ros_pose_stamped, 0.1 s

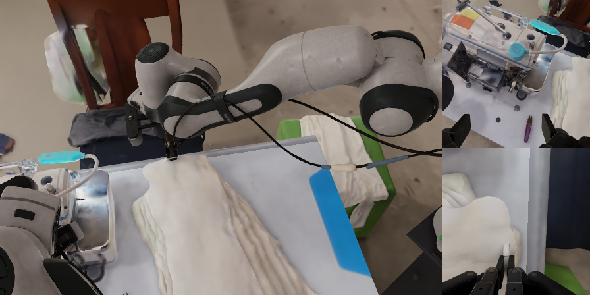R 588 89 79, -5 0 -100, 91 -42 -4, 9. L 350 451 390, 48 -3 -87, -2 -100 2, 89. Camera -19 363 1025, 47 -34 -81, -58 -81 0
right_pose: {position: {x: 0.5883, y: 0.0887, z: 0.0788}, orientation: {x: -0.842, y: -0.539, z: 0.019, w: 0.015}}
right_gripper: {position: 0.0091}
left_pose: {position: {x: 0.3496, y: 0.4506, z: 0.3901}, orientation: {x: 0.968, y: -0.005, z: 0.251, w: 0.014}}
left_gripper: {position: 0.0890}

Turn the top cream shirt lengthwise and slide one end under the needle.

right_pose: {position: {x: 0.5902, y: 0.0898, z: 0.0735}, orientation: {x: -0.842, y: -0.539, z: 0.012, w: 0.014}}
right_gripper: {position: 0.0000}
